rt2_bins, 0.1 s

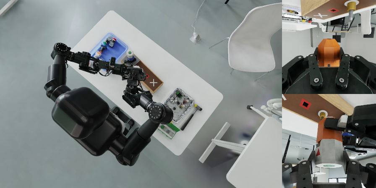R 397 46 243, 59 37 -72, -52 85 1, 49. L 396 52 186, 56 -79 -25, 81 58 0, 49. Camera 143 -203 1316, 14 11 -98, 65 -76 0

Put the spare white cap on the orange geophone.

0 128 128 128 128 128 128 238 128 128 128 128 128 128 220
